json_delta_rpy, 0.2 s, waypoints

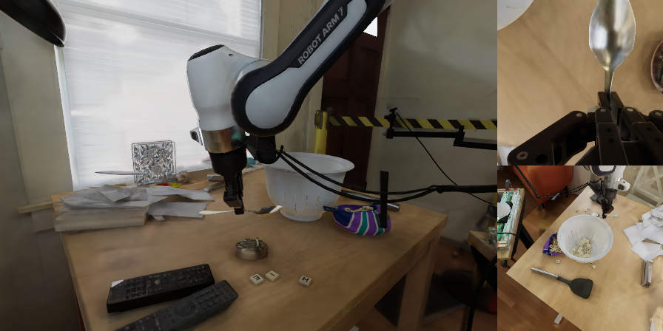R 669 -76 75, -8 -32 -94, -22 93 -30, 7. Camera 494 469 319, 26 -94 -24, -96 -28 2

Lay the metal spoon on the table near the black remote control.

{"arm": {"position": {"x": 34.9, "y": 57.2, "z": -1.6}, "rotation": {"roll": -0.4, "pitch": -0.4, "yaw": -0.1}, "grip": 0.00}}
